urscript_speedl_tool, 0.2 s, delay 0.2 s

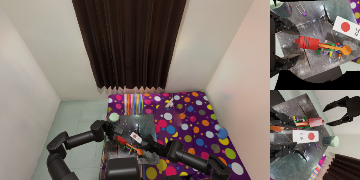R 81 1162 419, -57 67 47, 63 -1 78, 43. L -137 1187 459, 24 97 -2, -30 5 -95, 65. Camera 1335, 2 76 65, 100 -2 0

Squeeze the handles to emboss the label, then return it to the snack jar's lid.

speedl(in_tool([-0.240, -0.034, -0.095, 0.20, 0.03, -0.20]), a=5) # right
rq_move(255) # right
speedl(in_tool([0.024, -0.018, 0.007, -0.10, -0.05, 0.20]), a=5) # left
rq_move(100) # left
